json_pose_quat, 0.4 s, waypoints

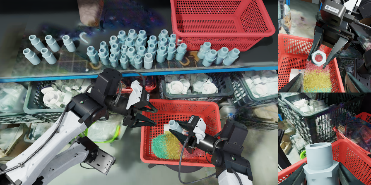R 231 -38 197, 8 95 -30, 99 -10 -3, 35. L 210 47 262, 23 -93 -29, -91 -31 28, 51. Camera 46 10 800, 37 20 -91, 47 -88 0
{"right": {"position": [0.231, -0.038, 0.197], "rotation": [0.405, -0.604, -0.536, -0.429], "gripper": 0.035}, "left": {"position": [0.210, 0.047, 0.262], "rotation": [0.434, 0.698, -0.396, 0.409], "gripper": 0.051}}

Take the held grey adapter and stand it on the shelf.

{"right": {"position": [0.229, -0.029, 0.213], "rotation": [0.428, -0.573, -0.538, -0.445], "gripper": 0.000}, "left": {"position": [0.220, 0.041, 0.264], "rotation": [0.425, 0.683, -0.402, 0.438], "gripper": 0.052}}
